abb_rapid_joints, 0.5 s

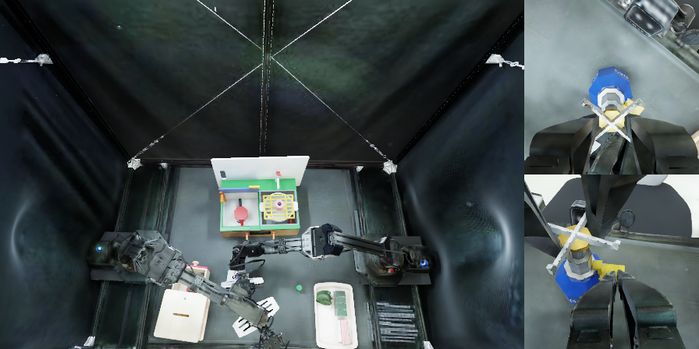R joints -1 53 -28 65 84 -121, -192 57 62, -90 -9 -42, -14 99 7, 0. L joints -24 32 -20 0 77 29, -204 20 101, 0 0 -100, -57 82 0, 24. Camera -219 17 1239, 44 -1 -90, 1 -100 2
T_ROB_R: MoveAbsJ [-1.2,52.9,-27.9,64.8,83.6,-121.0], vmax, fine, tool0;
T_ROB_R: g_MoveTo 0.0;
T_ROB_L: MoveAbsJ [-24.5,31.8,-20.0,0.2,77.5,29.1], vmax, fine, tool0;
T_ROB_L: g_MoveTo 23.6;

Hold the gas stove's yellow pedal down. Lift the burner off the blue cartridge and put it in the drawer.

T_ROB_R: MoveAbsJ [0.3,52.7,-27.5,65.5,82.4,-120.7], vmax, fine, tool0;
T_ROB_L: MoveAbsJ [-24.5,31.6,-20.2,0.2,77.3,29.2], vmax, fine, tool0;
T_ROB_L: g_MoveTo 0.0;
